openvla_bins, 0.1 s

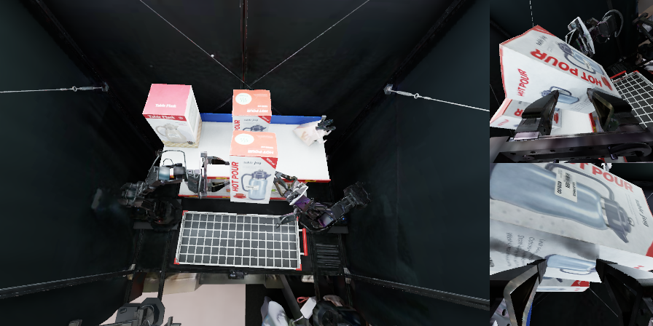R 106 47 701, -75 -62 23, 1 -36 -93, 55. L -60 36 691, 97 -1 26, -5 98 21, 55. Camera 1286, 2 -41 -91

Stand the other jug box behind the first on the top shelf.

126 123 133 135 128 125 255 126 123 131 136 129 130 255
